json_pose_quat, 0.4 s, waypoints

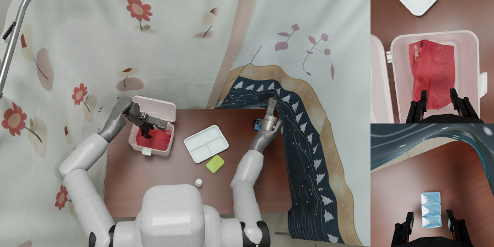R 565 -466 49, 39 -15 -91, -35 -94 0, 55. L 484 139 149, -7 -27 -96, -97 24 0, 41. Camera 30 -14 1355, 38 -2 -92, -3 -100 1
{"right": {"position": [0.565, -0.466, 0.049], "rotation": [0.041, 0.961, -0.172, 0.212], "gripper": 0.055}, "left": {"position": [0.484, 0.139, 0.149], "rotation": [0.110, 0.610, -0.780, 0.084], "gripper": 0.041}}

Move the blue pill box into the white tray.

{"right": {"position": [0.571, -0.470, 0.041], "rotation": [0.036, 0.960, -0.177, 0.214], "gripper": 0.054}}
